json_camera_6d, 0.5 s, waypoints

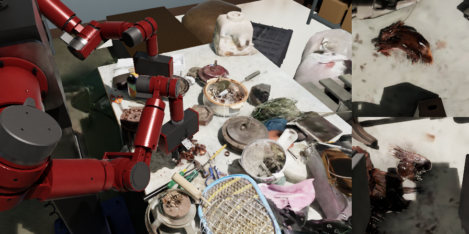R 16 122 981, 7 75 66, -72 49 -48, 37. L -85 -132 1173, 2 67 74, 95 22 -22, 66. Camera 849, 0 -73 -68
{"right": {"position": [0.016, 0.122, 0.981], "rotation": [0.686, 0.445, -0.576, -0.725, 0.494, -0.481], "gripper": 0.037}, "left": {"position": [-0.085, -0.132, 1.173], "rotation": [0.308, -0.711, 0.633, 0.951, 0.216, -0.221], "gripper": 0.066}}

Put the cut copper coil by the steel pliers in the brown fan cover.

{"right": {"position": [0.014, 0.127, 0.986], "rotation": [0.783, 0.371, -0.500, -0.617, 0.570, -0.543], "gripper": 0.030}, "left": {"position": [-0.090, -0.111, 1.187], "rotation": [0.305, -0.713, 0.632, 0.952, 0.214, -0.218], "gripper": 0.066}}
